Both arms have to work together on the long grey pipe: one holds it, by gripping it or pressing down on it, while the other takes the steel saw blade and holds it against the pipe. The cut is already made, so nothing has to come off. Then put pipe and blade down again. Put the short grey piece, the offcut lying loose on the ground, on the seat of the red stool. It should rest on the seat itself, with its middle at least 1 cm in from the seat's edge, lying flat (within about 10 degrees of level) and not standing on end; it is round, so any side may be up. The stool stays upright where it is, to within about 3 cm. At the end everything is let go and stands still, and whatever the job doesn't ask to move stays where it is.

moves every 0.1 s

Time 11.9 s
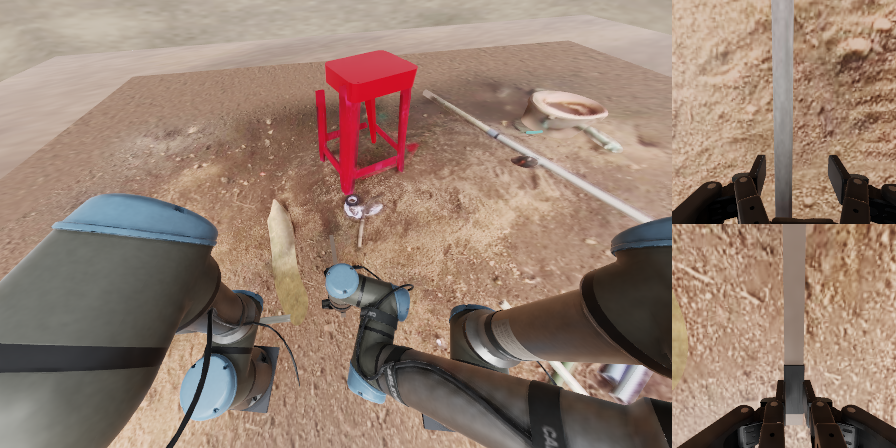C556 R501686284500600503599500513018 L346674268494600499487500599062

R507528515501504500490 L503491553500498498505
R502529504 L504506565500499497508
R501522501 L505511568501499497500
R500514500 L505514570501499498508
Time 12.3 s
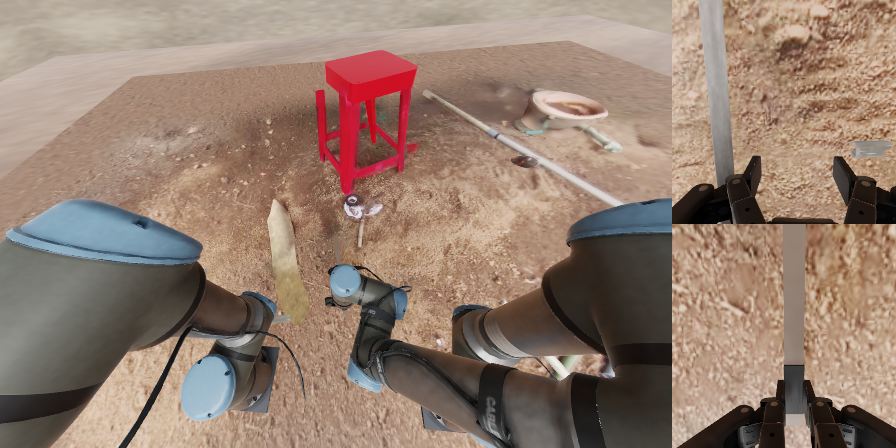C556 R502695286500600503599500511018 L348676291497600499485500599070

R500512500 L505514569501498498500
R500506500 L504512560500499498507
R500503500 L503510551
L502506534
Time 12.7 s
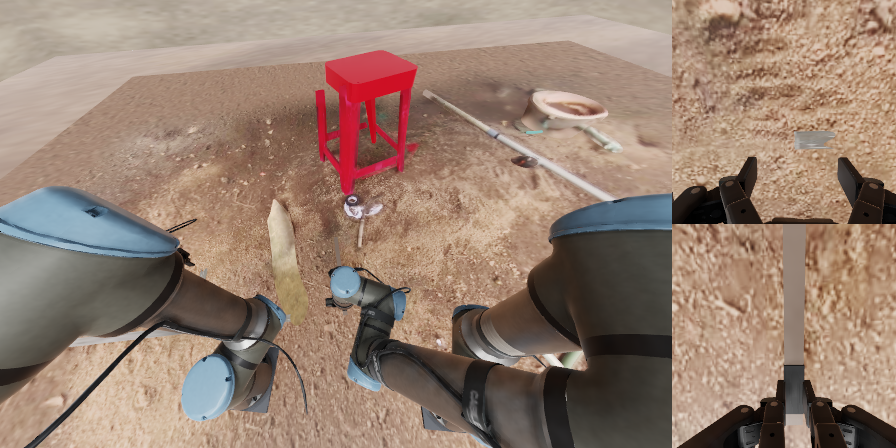C556 R502697286500600503599500511018 L349680312499600499484500599078

L501504523500499499500
L501502509
L500501504
hold
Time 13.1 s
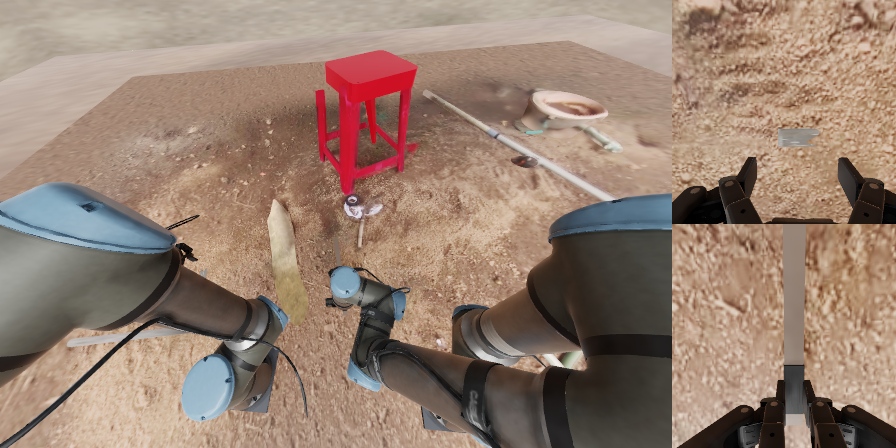C556 R502697286500600503599500511018 L349680316500600499483501599078

hold
R500499501500500500532 L500504500
R500499501500500500532 L500507500
R500499500500500500532 L500515501
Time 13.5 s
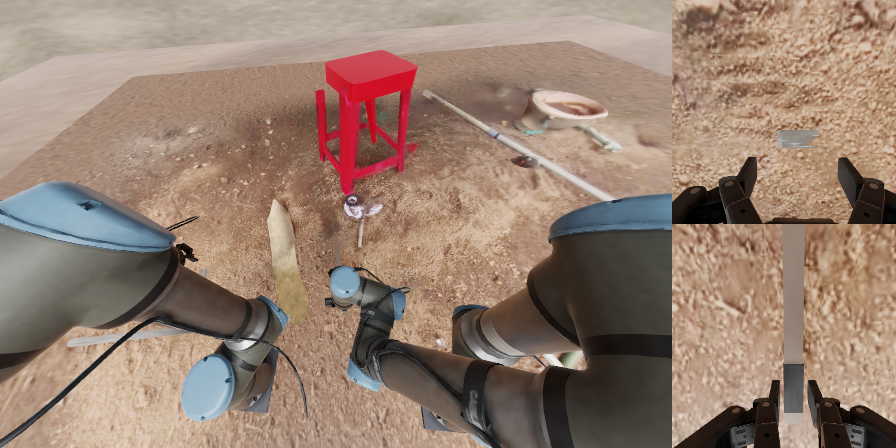C556 R502697286500600503599500511035 L349682316500600499483501599078

R500499500500500500521 L500520501
R500493500500500500510 L500525501500499500500
R500487500 L500526501
R501470501500500501506 L500521501
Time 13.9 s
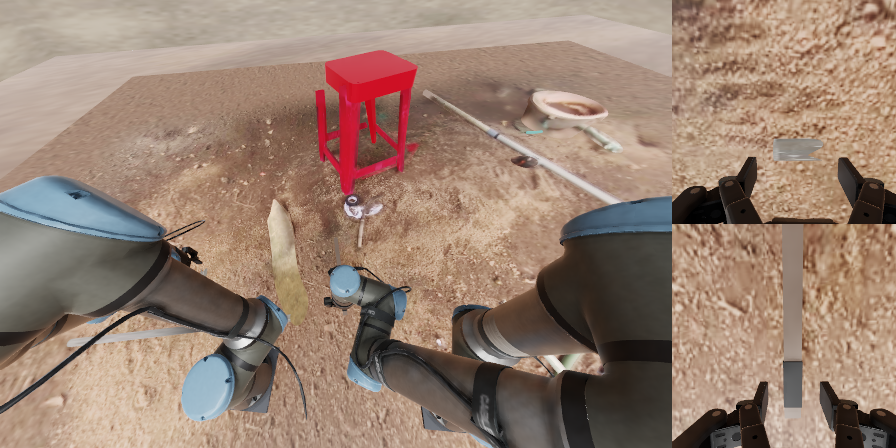C556 R502696286500600503599499511052 L349689316500600500483500598078

R503458501500500501505 L501516501
R516447502500500501512 L501511500
R529445503500500500507 L501511500
R550455506500500500513 L500510500
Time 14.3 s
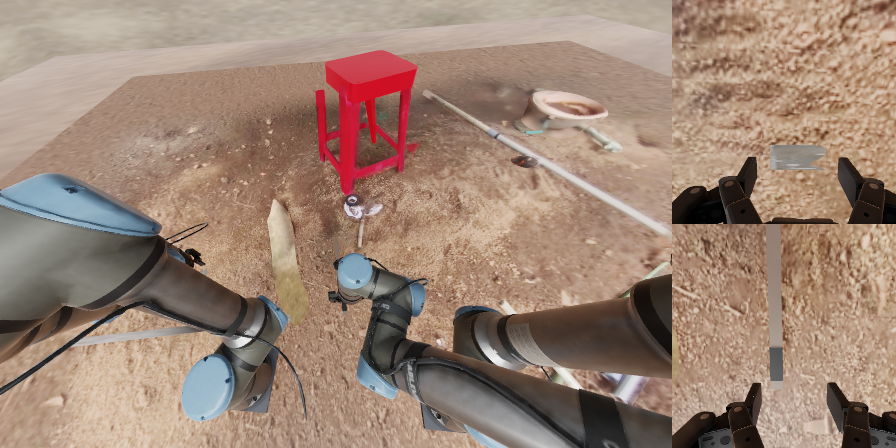C556 R509677287500600503599500511063 L349694316500600500483500598078

R562465507500500500506 L501510500
R573478508500500500513 L501509499
R574482508500500500507 L501508499
R575485508500500500513 L501505500500500500460
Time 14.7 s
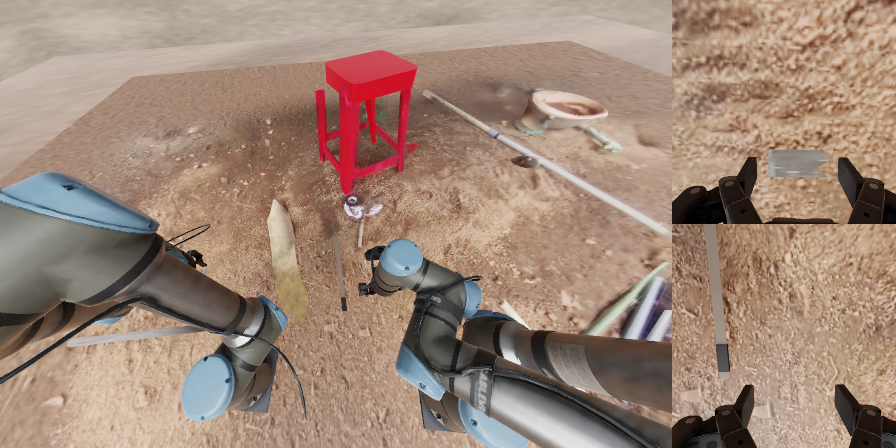C556 R534668290500600503599500511076 L349697316500600500483500598078

R574485507500500500506 L500502500500500500460
R565487506499500500510 L500501500500500500460
R556489505 L501501499500500500460
R537493503499500500506 L501501499500500500460
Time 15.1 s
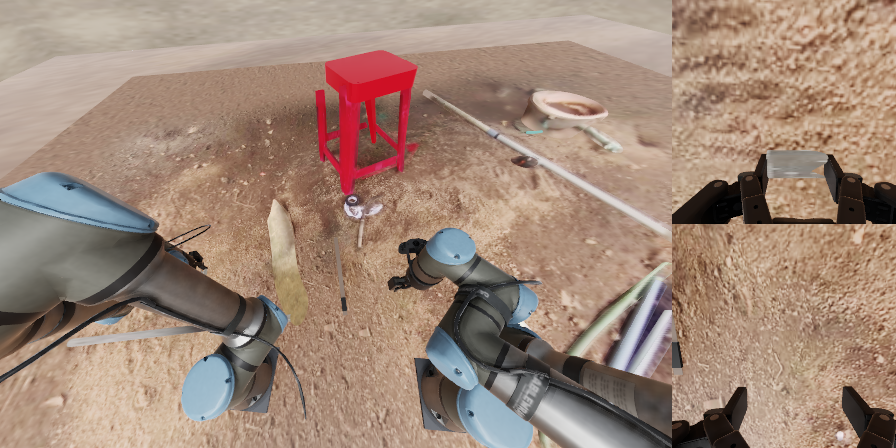C556 R557663292500600502599500511087 L349697316500600500483500598055

R525494502 L501501499500500500460
R510497501 L501501499500500499460
R504498500 L501501499
L501501500
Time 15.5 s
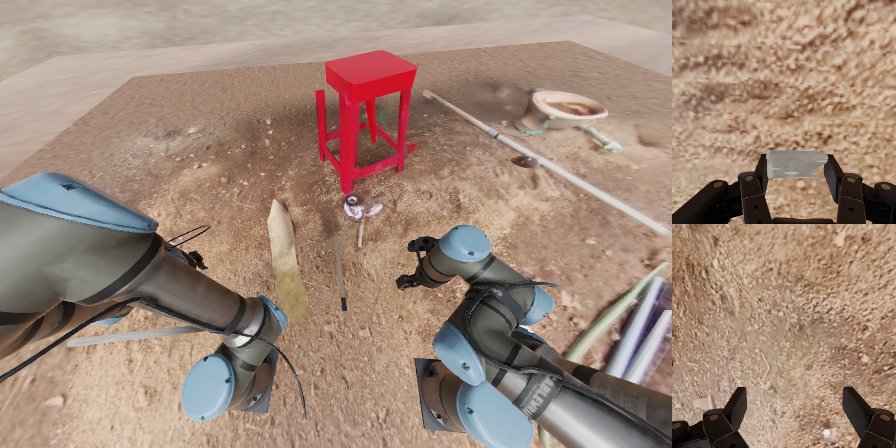C556 R561662293500600503599500511088 L349697316500600500483500598055

L501501500
L500501500
L500501499
L500494499
L501488500
L502470502501505501490
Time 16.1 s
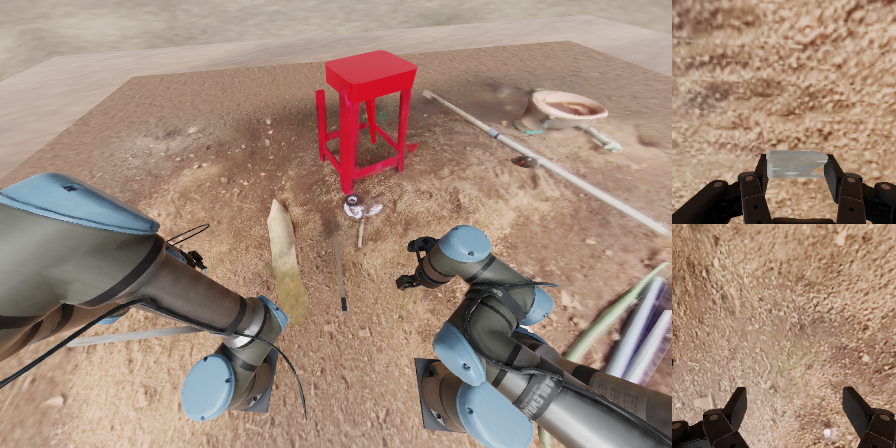C556 R561662292500600502599500511088 L349695316501600500483501599055

L503458504502511502490
L512442511503522504490
L521436517503528504490
L533435526504532505490
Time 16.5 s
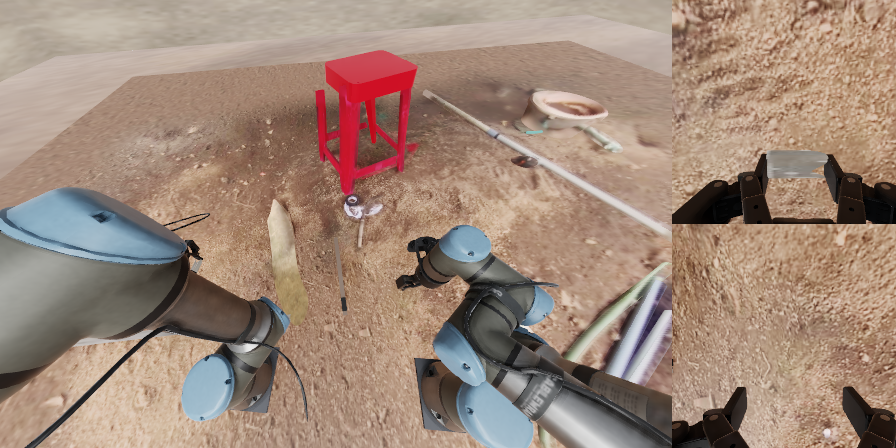C556 R561662292500600502599500511088 L354675320497600503510497599055

L539440530504532505490
L544444533504532505490
L544444533504531504490
L544444533504531504490
